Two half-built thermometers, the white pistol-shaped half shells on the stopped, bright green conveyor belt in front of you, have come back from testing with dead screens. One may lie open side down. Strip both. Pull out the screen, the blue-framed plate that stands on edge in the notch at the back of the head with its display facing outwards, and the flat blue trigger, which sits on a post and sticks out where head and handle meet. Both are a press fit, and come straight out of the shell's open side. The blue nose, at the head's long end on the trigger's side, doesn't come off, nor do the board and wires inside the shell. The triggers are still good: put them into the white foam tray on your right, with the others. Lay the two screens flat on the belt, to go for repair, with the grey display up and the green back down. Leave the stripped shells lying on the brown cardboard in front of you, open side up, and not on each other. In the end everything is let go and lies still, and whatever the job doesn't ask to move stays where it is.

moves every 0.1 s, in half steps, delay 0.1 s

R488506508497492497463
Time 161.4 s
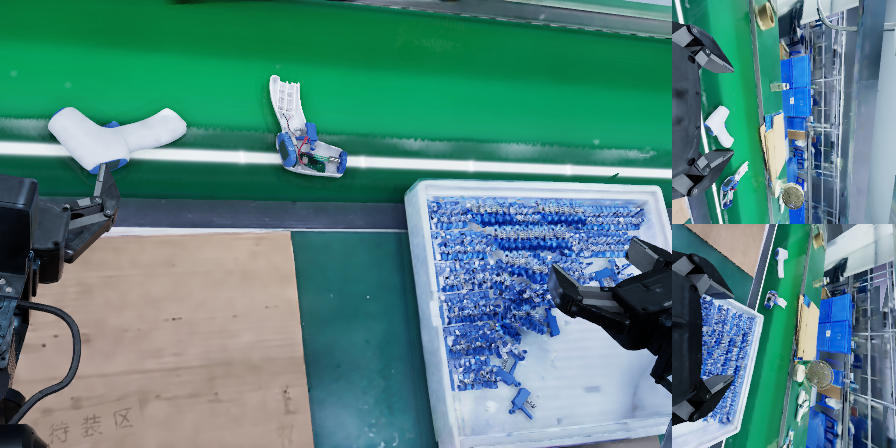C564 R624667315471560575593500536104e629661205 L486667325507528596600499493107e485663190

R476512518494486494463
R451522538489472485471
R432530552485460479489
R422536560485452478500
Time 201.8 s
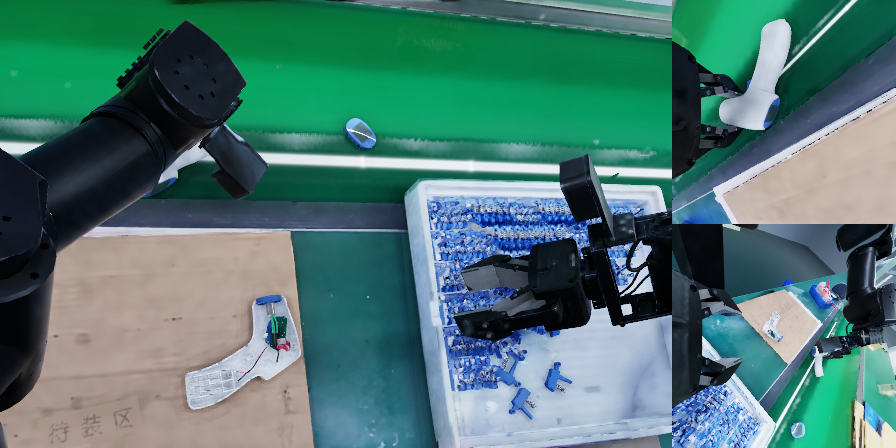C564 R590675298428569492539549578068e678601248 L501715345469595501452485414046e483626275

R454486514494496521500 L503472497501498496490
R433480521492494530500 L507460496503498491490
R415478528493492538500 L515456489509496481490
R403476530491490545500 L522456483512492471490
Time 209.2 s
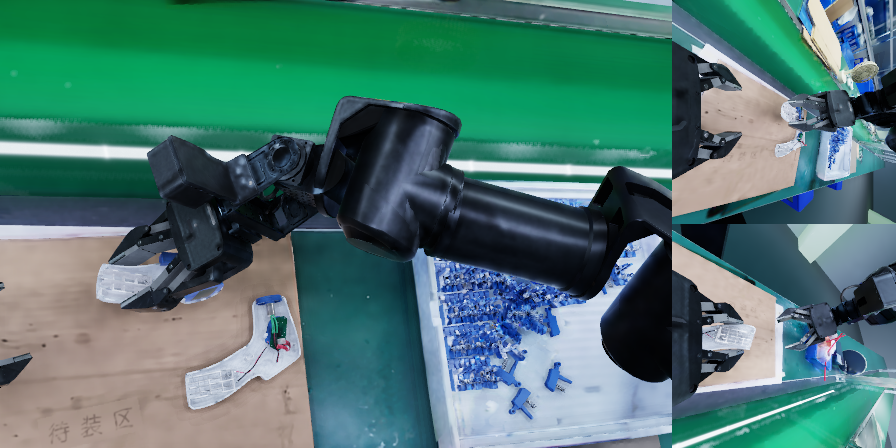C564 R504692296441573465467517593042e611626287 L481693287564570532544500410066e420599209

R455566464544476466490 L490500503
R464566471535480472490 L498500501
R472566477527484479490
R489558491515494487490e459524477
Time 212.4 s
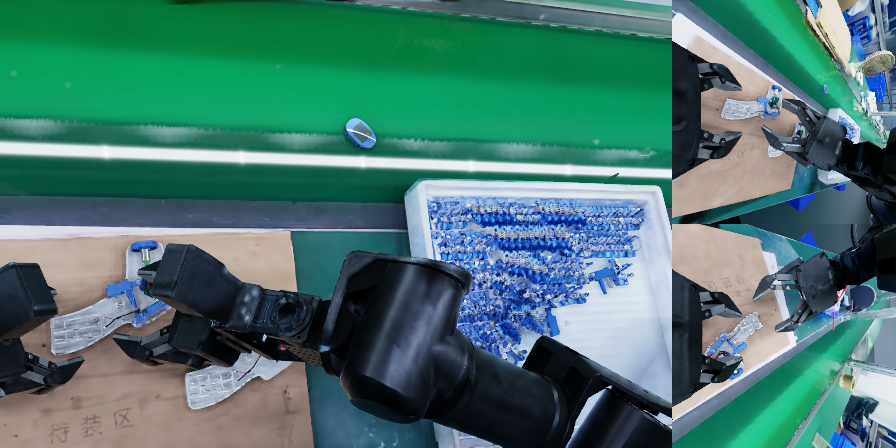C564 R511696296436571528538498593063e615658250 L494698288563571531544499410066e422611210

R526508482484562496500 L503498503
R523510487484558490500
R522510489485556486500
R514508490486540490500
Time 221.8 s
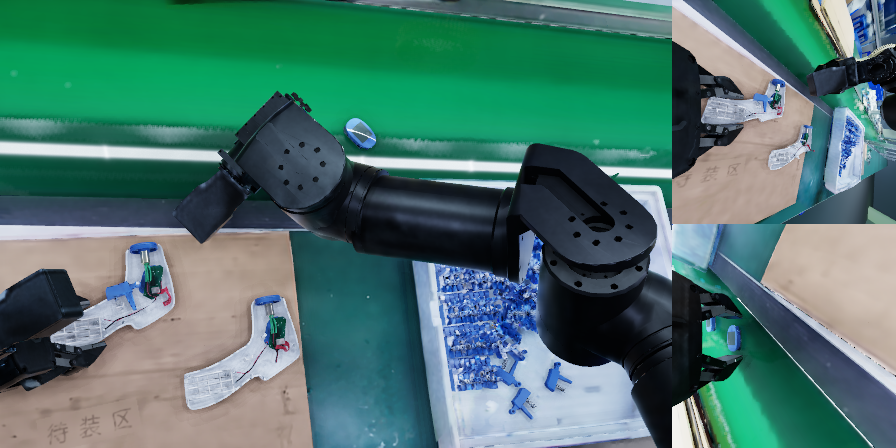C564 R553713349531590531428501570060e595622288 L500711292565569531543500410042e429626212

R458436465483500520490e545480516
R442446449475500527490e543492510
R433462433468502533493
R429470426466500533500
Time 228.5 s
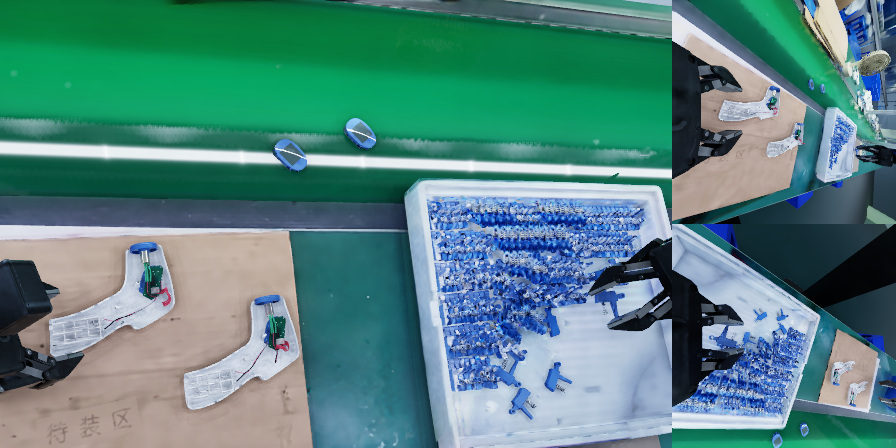C564 R654687303458588478453500588038e679604244 L494698289565570530543499410061e423612210

R589536502499508498490e486548515
R563558501e474566525
R529568497
R515564500
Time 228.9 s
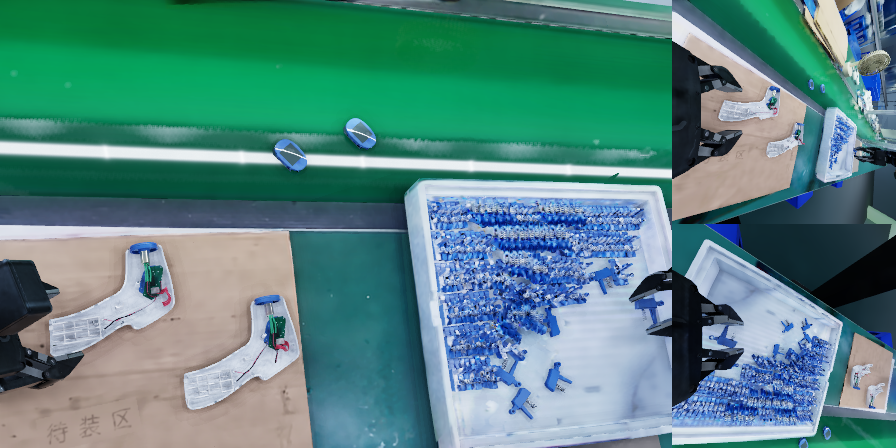C564 R668697303458588479456500590038e675612247 L494697289565570530543499410061e423612210

R503542503
R500522506
R500506506502500499515
R499500504502500499515
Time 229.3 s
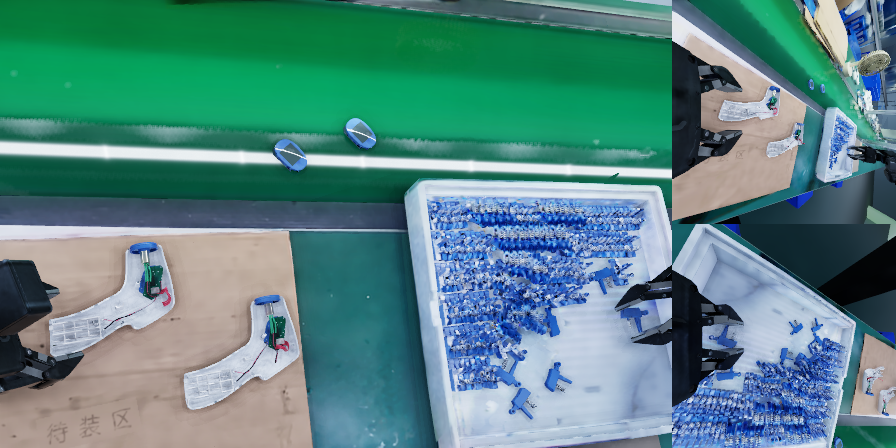C564 R668703303458588479456501590039e672618251 L494697289565570530543499410061e423612210

R499498503502500499513
R503498501
R504498499
hold
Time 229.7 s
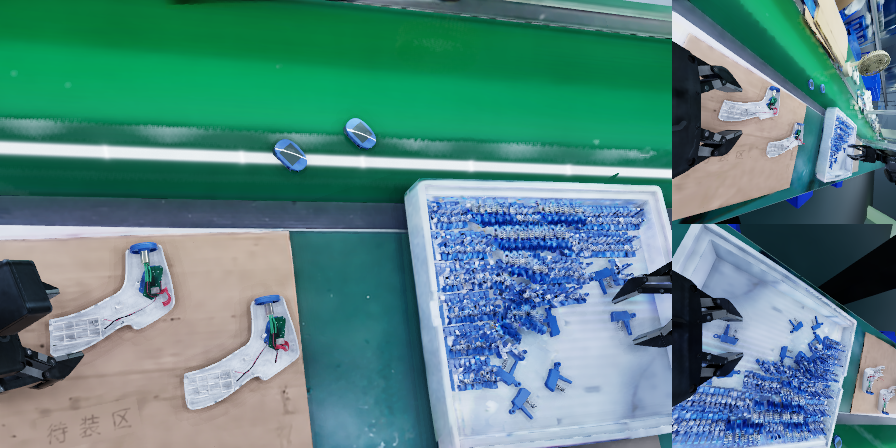C564 R668703304458588480456500590052e672618251 L494697289565570530543499410061e423612210

hold
hold
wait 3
R500486500
R500472500
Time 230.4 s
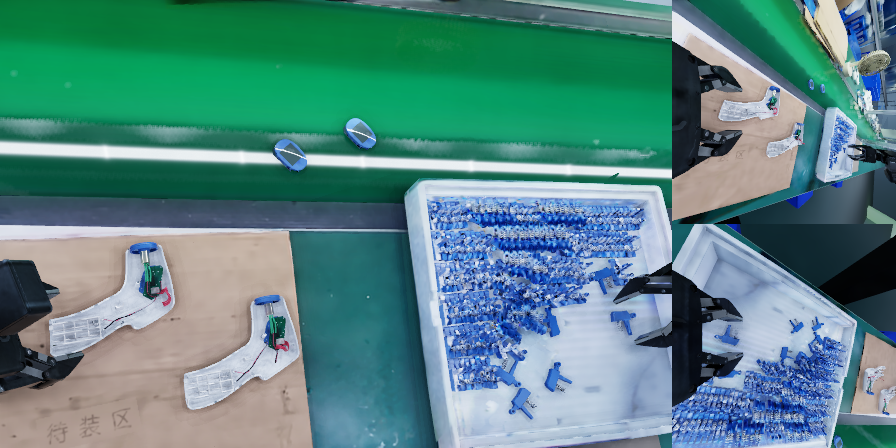C564 R668702304458588480456500590052e673616250 L494697289565570530543499410061e423612210

R500446500
R502428499
R504436499
R502454499
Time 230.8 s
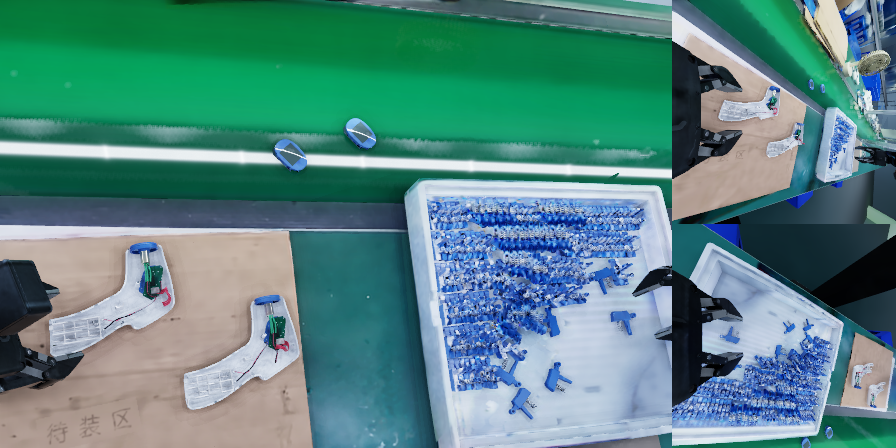C564 R668690304458589480457500590052e677610246 L494697289565570530543499410061e423612210

R500478500
R500492500
hold
hold
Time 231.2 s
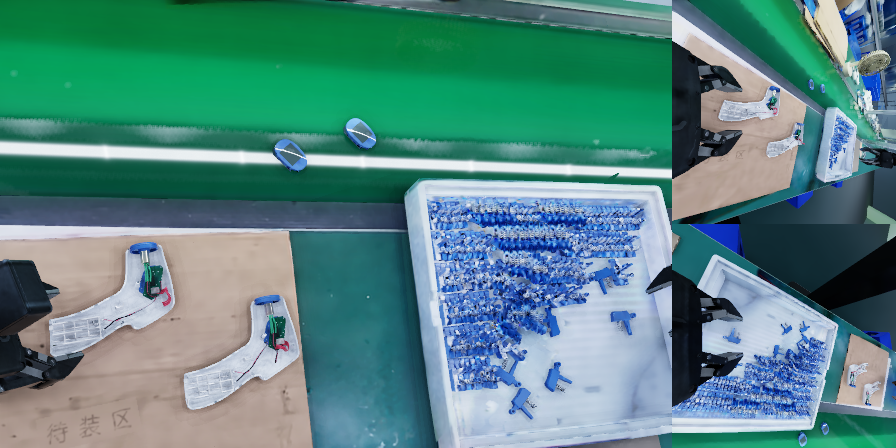C564 R669687304458589480456500590052e678607244 L494697289565570530543499410061e423612210

hold
hold
hold
hold
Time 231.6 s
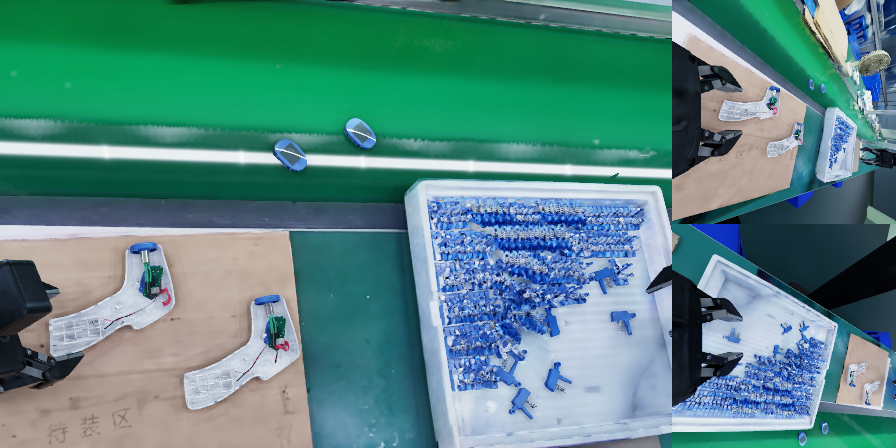C564 R668687304458589480456500590052e678606244 L494697289565570530543499410061e423612210

hold
hold
hold
hold
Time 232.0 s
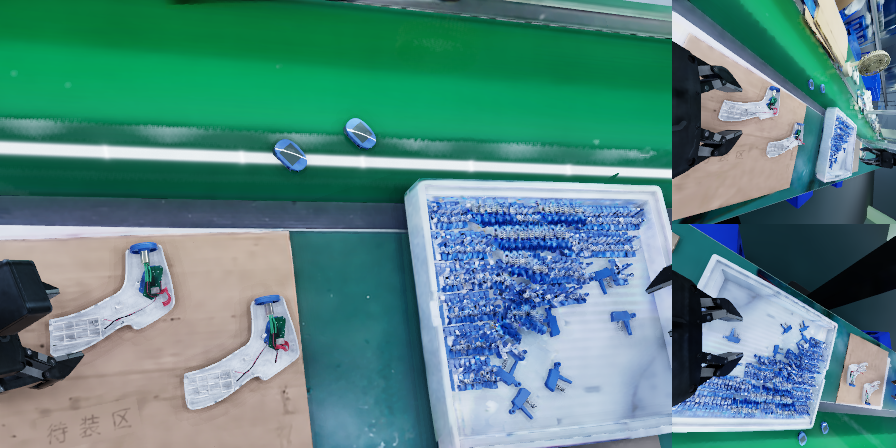C564 R668687304458589480456500590052e678606244 L494697289565570530543499410061e423612210

hold
hold
hold
hold
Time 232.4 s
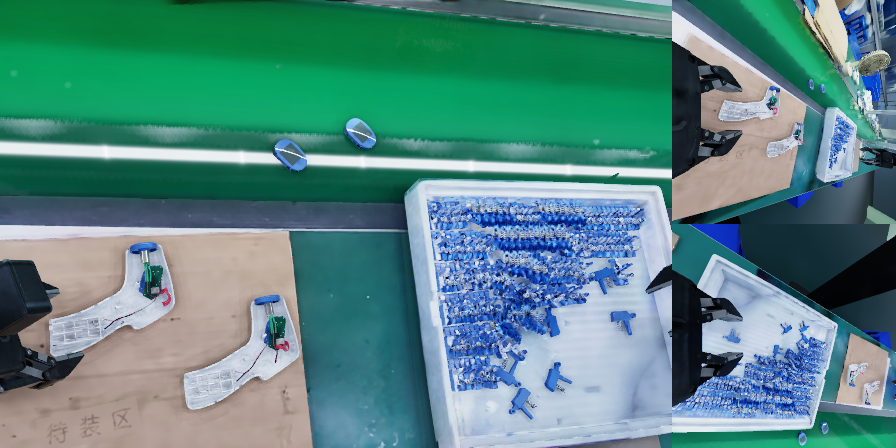C564 R668687304458589480456500590052e678606244 L494697289565570530543499410061e423612210

done
